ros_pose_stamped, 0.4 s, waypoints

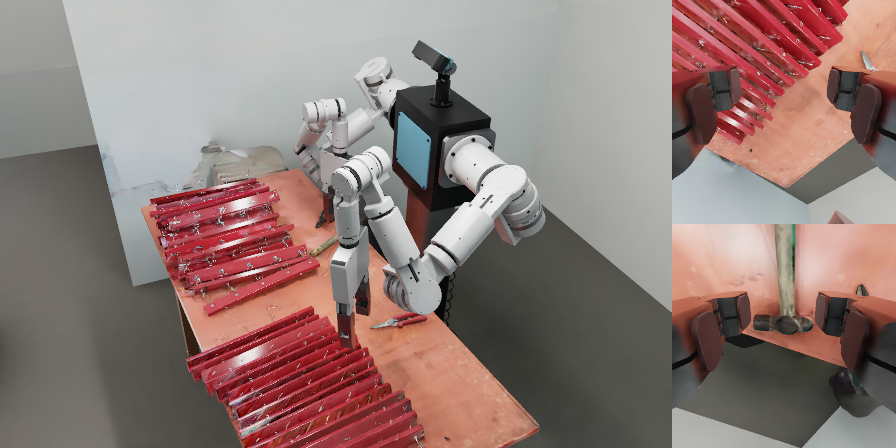R 239 -209 67, 0 2 -100, 43 -90 -2, 81. L 436 430 204, -9 -2 -100, -67 -73 7, 102. Camera 871 1474 1298, -28 -78 -56, -94 34 0
right_pose: {position: {x: 0.2386, y: -0.2092, z: 0.0672}, orientation: {x: -0.976, y: -0.218, z: -0.001, w: 0.009}}
right_gripper: {position: 0.0810}
left_pose: {position: {x: 0.4359, y: 0.4304, z: 0.2043}, orientation: {x: 0.930, y: -0.364, z: -0.036, w: 0.026}}
left_gripper: {position: 0.1020}

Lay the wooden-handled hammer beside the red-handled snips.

right_pose: {position: {x: 0.2383, y: -0.2144, z: 0.0668}, orientation: {x: -0.976, y: -0.220, z: 0.000, w: 0.007}}
right_gripper: {position: 0.0807}
left_pose: {position: {x: 0.4359, y: 0.4304, z: 0.2043}, orientation: {x: 0.930, y: -0.364, z: -0.036, w: 0.027}}
